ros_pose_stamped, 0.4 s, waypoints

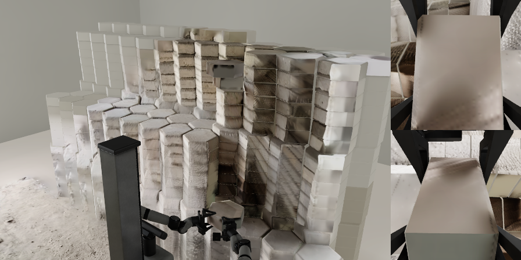R 536 -52 550, 44 90 1, -1 0 100, 73. L 538 16 550, 78 -62 2, 2 -1 -100, 73. Base. Camera -871 -1053 1740, 71 61 -34, 65 -76 0
right_pose: {position: {x: 0.5355, y: -0.0525, z: 0.5499}, orientation: {x: 0.155, y: 0.687, z: 0.691, w: 0.164}}
right_gripper: {position: 0.0732}
left_pose: {position: {x: 0.5382, y: 0.0160, z: 0.5503}, orientation: {x: -0.301, y: 0.631, z: -0.642, w: 0.315}}
left_gripper: {position: 0.0733}
base: {forward: 0.0000, left: 0.0000, turn_left: 0.000}

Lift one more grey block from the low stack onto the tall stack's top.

right_pose: {position: {x: 0.5344, y: -0.0526, z: 0.5612}, orientation: {x: 0.119, y: 0.683, z: 0.693, w: 0.198}}
right_gripper: {position: 0.0325}
left_pose: {position: {x: 0.5378, y: 0.0165, z: 0.5561}, orientation: {x: -0.271, y: 0.612, z: -0.658, w: 0.345}}
left_gripper: {position: 0.0317}
base: {forward: 0.0008, left: -0.0002, turn_left: 0.000}
